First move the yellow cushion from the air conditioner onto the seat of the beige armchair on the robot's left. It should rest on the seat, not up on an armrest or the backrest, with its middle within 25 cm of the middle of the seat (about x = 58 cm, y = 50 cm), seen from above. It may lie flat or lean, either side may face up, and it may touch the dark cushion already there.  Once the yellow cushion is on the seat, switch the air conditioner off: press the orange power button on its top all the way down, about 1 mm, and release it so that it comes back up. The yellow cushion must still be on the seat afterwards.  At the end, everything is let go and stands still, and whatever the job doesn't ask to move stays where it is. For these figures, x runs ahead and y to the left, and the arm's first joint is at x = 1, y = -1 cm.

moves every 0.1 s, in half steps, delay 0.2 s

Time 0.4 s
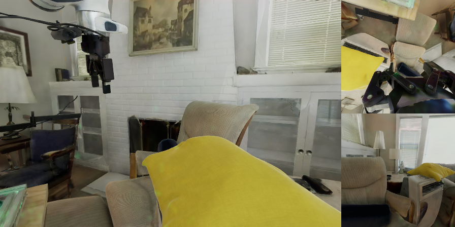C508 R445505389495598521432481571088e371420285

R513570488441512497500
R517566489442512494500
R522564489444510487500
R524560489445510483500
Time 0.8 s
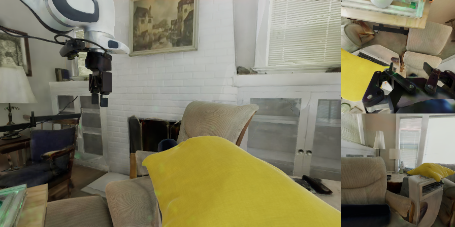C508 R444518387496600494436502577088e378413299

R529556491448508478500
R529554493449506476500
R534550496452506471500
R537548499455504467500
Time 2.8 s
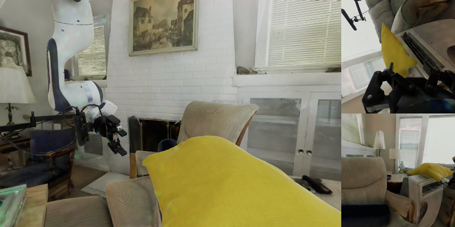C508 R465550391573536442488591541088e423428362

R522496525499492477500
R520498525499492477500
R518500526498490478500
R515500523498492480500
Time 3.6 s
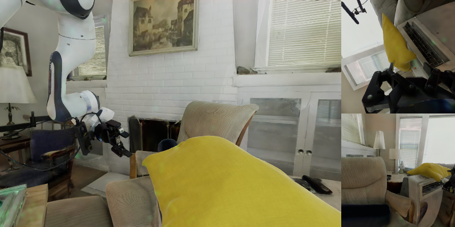C508 R468552396582523447499592539088e424434370

R511490509500500494500
R509492508498498494500
R509492508498498494500
R509492508498498494500
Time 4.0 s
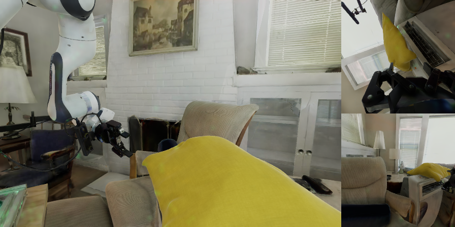C508 R468552396582523447500592540088e424435370

R509492508498498494500
R509492508498498494500
R509492508498498494500
R506494507
R504496505
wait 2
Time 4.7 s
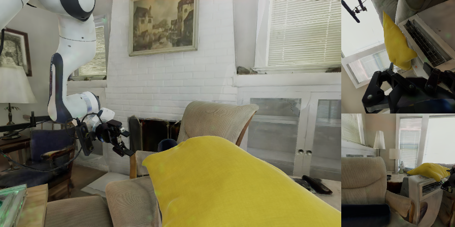C508 R469551397583521448501592539088e423435371

hold
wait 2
R514520490492500488500
R526538482484500475500
R536560475479500465500
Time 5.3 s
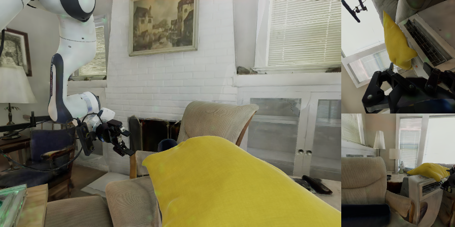C508 R469551397583520448502592539088e423437372

R538578474475500459500
R545572470473500460500
R552560470476500461500
R557534468480500468500
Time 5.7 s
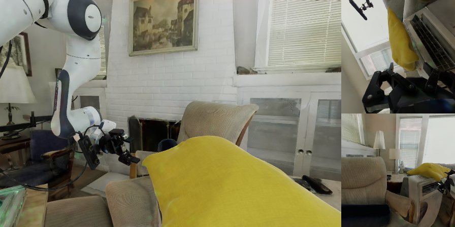C508 R475556393585500448518594529088e424448380

R555512473487502477500
R546498478492502486500
R537490483495502491500
R527488486
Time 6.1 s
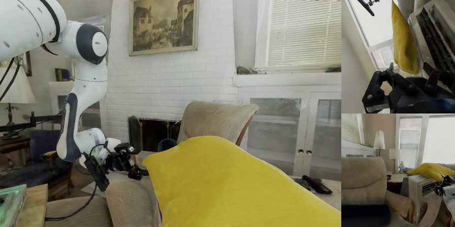C508 R483562387584480450534592519088e425463387

R523490485499502496500
R519492486
R516494485
R516496485
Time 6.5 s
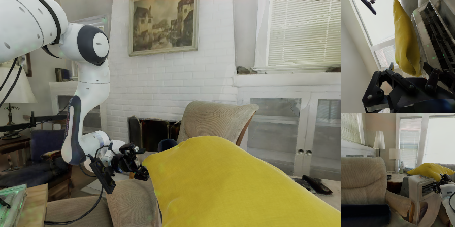C508 R488560386583475450538591517088e427464388

R516496483
R518498482
R514498483
R509500483
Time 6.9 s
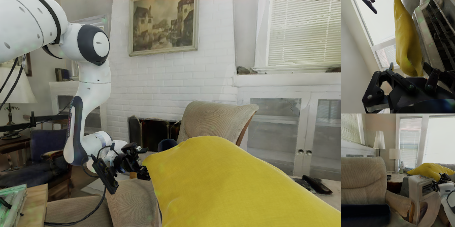C508 R490559385582474450539590517088e427464387

R506502484502500506500
R504502486502500506500
R502504487502500506500
R502504485502500506500
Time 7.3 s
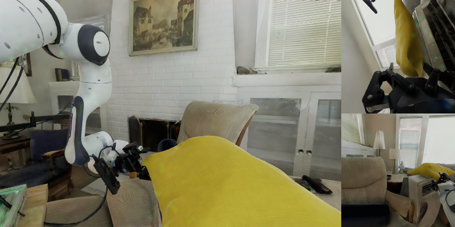C508 R492559384582473450540590517088e427464387

R502504485502502506500
R502504485502502506500
R502504485502502506500
R502504485502502506500
R502504485502502506500
R502504487502500506500
R501502489502500506500
R500500494
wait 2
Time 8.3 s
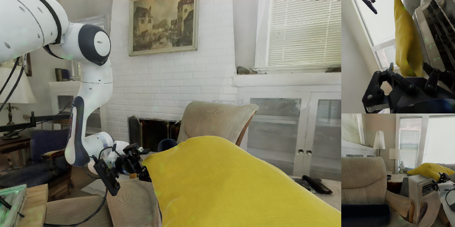C508 R492560383582473449539591516088e428464387

hold
hold
hold
hold
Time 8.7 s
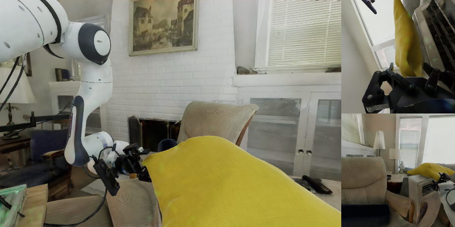C508 R492560382582474449538591516088e428464387

hold
hold
hold
hold
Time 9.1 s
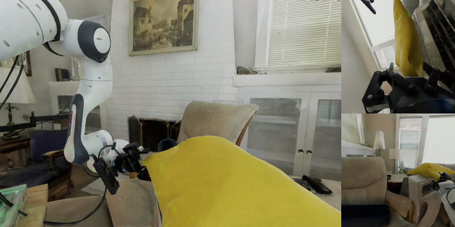C508 R492559382583476449537591517088e428462386

R499502502500500500460
R499502502500500500460
R499502502500500500460
R501502502500500500460
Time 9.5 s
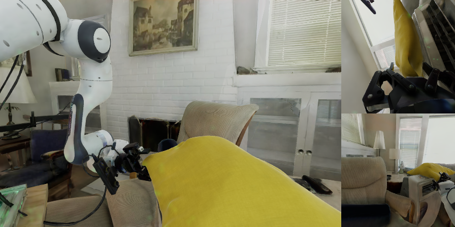C508 R492559382583476449537591517081e428462386

R501502502500500500460
R500502500500500500460
R500500500500500500460
R500498500498502499460
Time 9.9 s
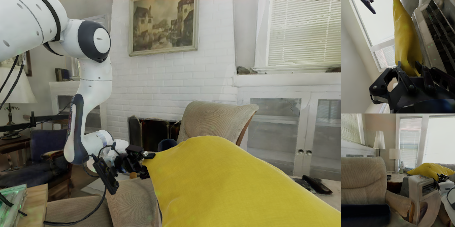C508 R492559383583476449537591518046e428462386

R500496500498502499460
R500496500498502499460
R500496500498502499460
hold
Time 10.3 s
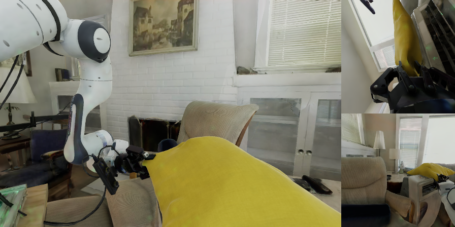C508 R492560383583477449537591518043e428462386

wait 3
R500468500
R500438500494502502490
R500410500492502502490
R498388499490502503490
R488376501490500503490
R480372504490500503490
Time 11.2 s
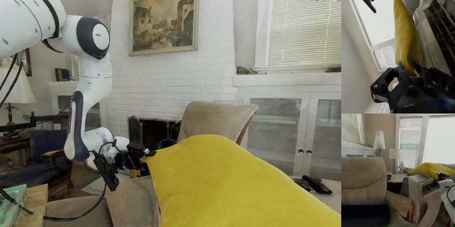C508 R492556383583477449536592516042e428458385

R469376507492498500490
R462378511492496500490
R454380514491494498490
R450378515489494497490
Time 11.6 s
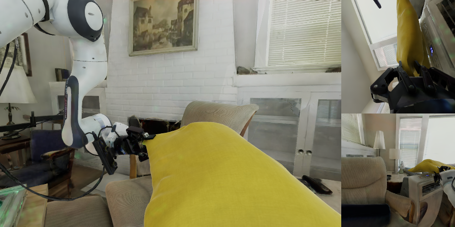C508 R491542386584478450533593515042e425447379

R458402506491496497490
R468426499492500494490
R479448492492502494490
R486462489492502494490
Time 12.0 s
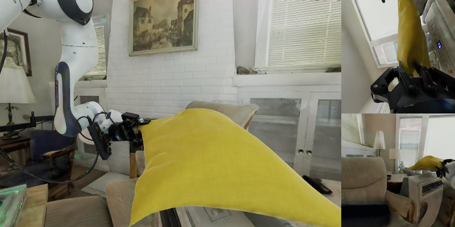C508 R486531389586480454530594515042e420438374

R489466491492502494490
R489466493494504493490
R490466495494504493490
R490466495494504493490
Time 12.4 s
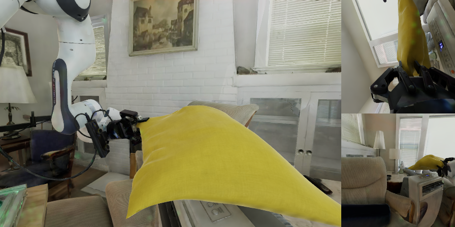C508 R486530389587480454530594514042e419436373

R490466495494504493490
R490466495494504493490
R490466495494504493490
R490466495494504493490
R491468497496502493490
R492476500496500495490
R494486500
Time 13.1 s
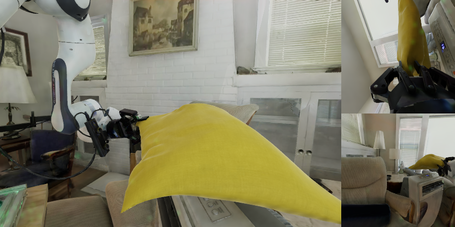C508 R485528388586478453531594512042e419436373

R498492499
R499494498
R499494498
R499494498
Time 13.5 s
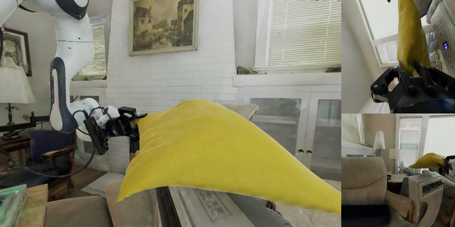C508 R484526388586477454532594512042e418435372

R499494498
R499496498
hold
hold
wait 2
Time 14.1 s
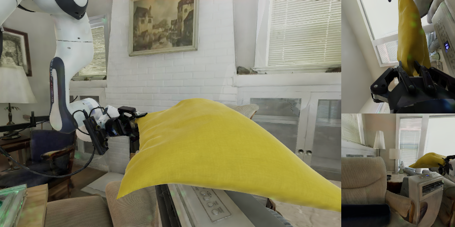C508 R484526388585476454533594511042e418435372

R478488519500492500490
R457478538500484500490
R439470554501476502490
R445474548501478502490
R441472549501476502490
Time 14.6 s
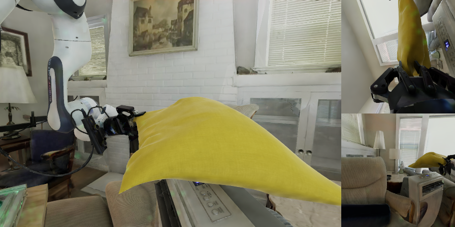C508 R481524391587476457533594512042e416434372

R444470550501474502490
R439470556499472502490
R454474547499476502490
R449474553499472502490
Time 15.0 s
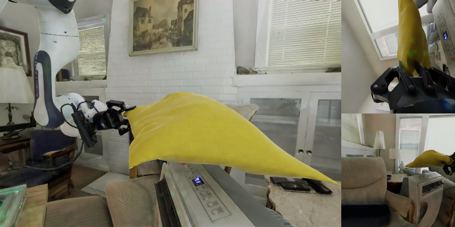C508 R472520398591477467530594516042e410431370

R446472556499470502490
R440470564499466504490
R452476556501470502490
R448476557501470504490
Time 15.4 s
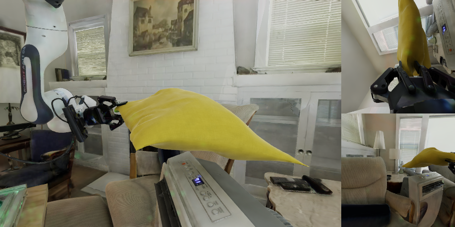C508 R463517404595478477527594519042e405427367

R445480560500468506490
R436480567498464509490
R448486557500470508490
R442486559500468508490
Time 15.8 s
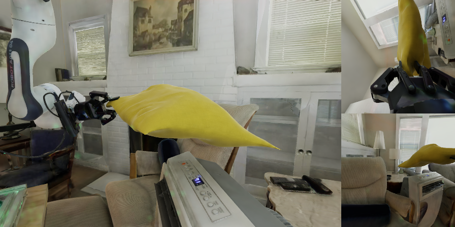C508 R454513410597479488523595522042e401424363

R439486560498466509490
R429486569499462511490
R442490557499468511490
R437490556499468511490
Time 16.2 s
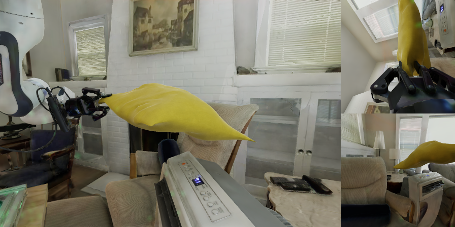C508 R445511417598482501517595525042e397422359

R432494558498466513490
R421494565498462515490
R437496554498468513490
R432498553498468513490
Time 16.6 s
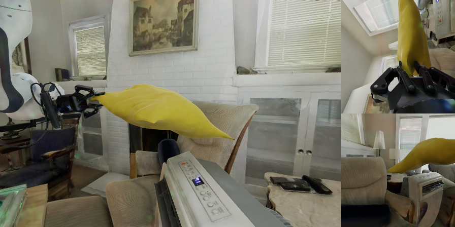C508 R435510423598487513509596526042e394419354

R427502555496466516490
R418506560495464518490
R409512560494460521490
R404516558494460521490
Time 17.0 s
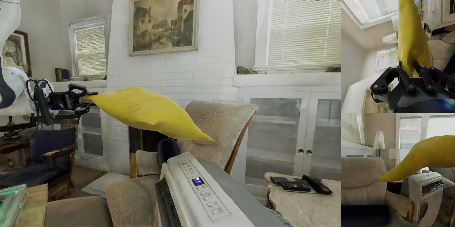C508 R425510428596495526499597525042e392417350

R408518555494462521490
R409526552494462521490
R409534552492462521490
R411538551492464521490
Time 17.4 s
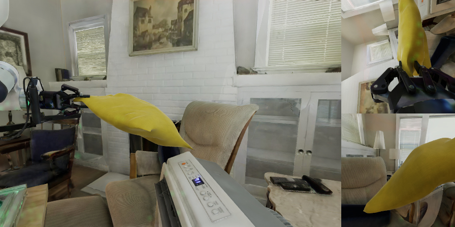C508 R413514434591506540485597520042e390415345

R413548551492466521490
R415554552494466521490
R418560554493466519490
R434550545494474516490
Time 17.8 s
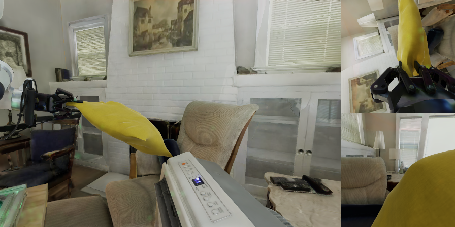C508 R402521439583518552472595512042e390415344

R440562545496476514490
R444572550498478513490
R441582555500478513490
R447574553500482515490
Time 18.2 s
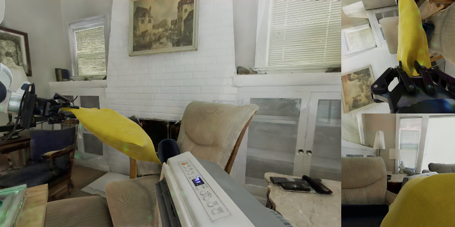C508 R395528442576524560467594504042e390416346

R455572553502486514490
R462564553504490513490
R467558551505490511490
R468552547507492510490
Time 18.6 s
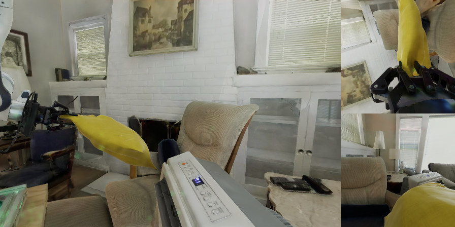C508 R391537445571527565465594499042e390419353

R471544542507494508490
R472536540509494508490
R473532537509494508490
R475528537509494508490
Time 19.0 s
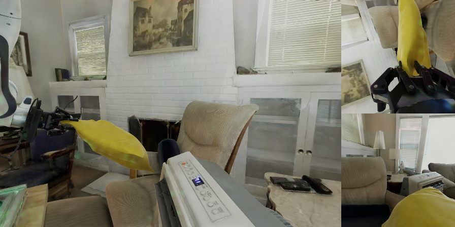C508 R389543448569528567464593498042e390423359

R475528535509496508490
R477526534509496508490
R476522532509496508490
R478518530507496508490
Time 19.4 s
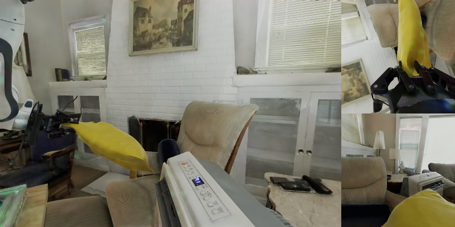C508 R389546450568528568464593498042e390425363

R479514527506496507490
R480510525506498507490
R480508525506498507490
R480508525506498507490
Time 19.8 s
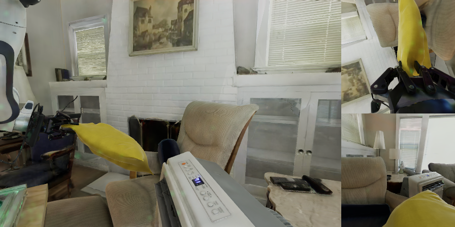C508 R388547451567527568464593498042e390426364

R480510525506498507490
R482510524506498507490
R482510522506498507490
R482510522506498507490
R482510522507496508490
R482510522507496508490
R482508522507496508490
R482510522507498508490
R482510522507498508490
R482510522507498508490
R482510522507498508490
R482510522507498508490
R483508520506496507490
R488508514
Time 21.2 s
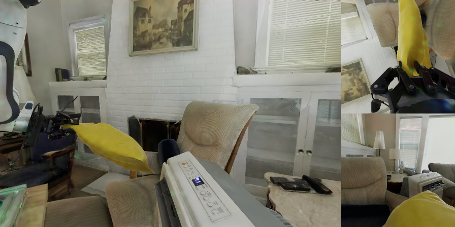C508 R388548451567527569463593499042e390427365

R494506508
R497502503
hold
hold
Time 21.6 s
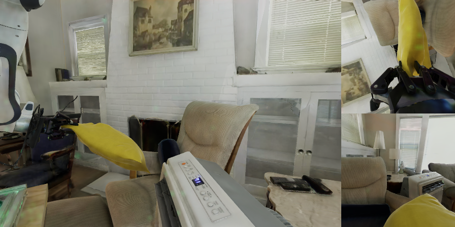C508 R386549453566527570462592500042e390428366

hold
R501526516502498499490
R500552529505496496490
R502564535505496496490
R503584539507498496490
R502592541509500495490
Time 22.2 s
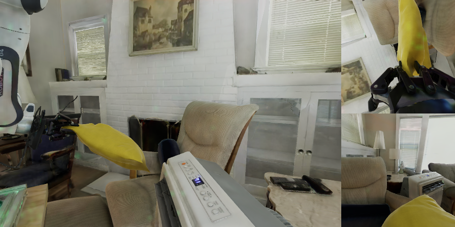C508 R386551456565525572462593501042e390431369

R501586537509500495490
R500590535508502493490
R500592534510502491490
R501584531510504491490
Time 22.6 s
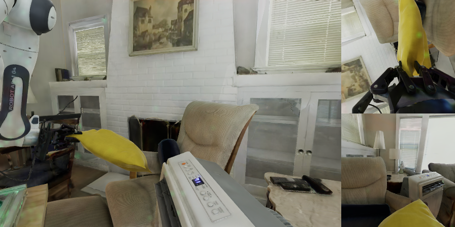C508 R386563461564521574464593505042e388442379

R500590527512506490490
R499594523511506488490
R497588520511506488490
R495594512511508488490
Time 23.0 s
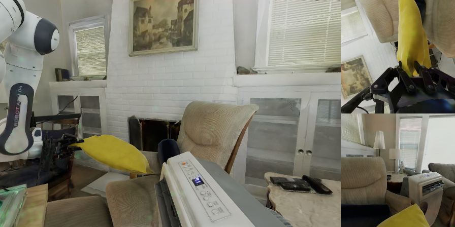C508 R386574465565514574468594510042e384455386

R492598509513510488490
R493590504511512488490
R490594495511514486490
R490598486512516486490
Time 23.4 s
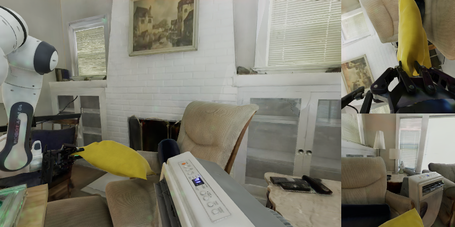C508 R385586467567507573473595516042e378471390

R493588483511516486490
R496594478509516487490
R499598477507516489490
R507580481504514493490
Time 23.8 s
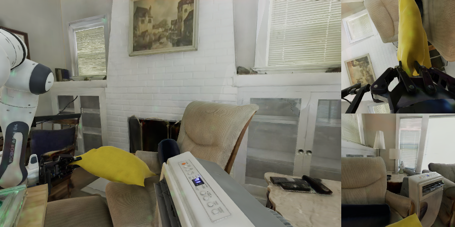C508 R381599467569499572479595521042e373489391

R518580476501518496490
R529580471499520496490
R539588461492524502490
R544600451487526506490
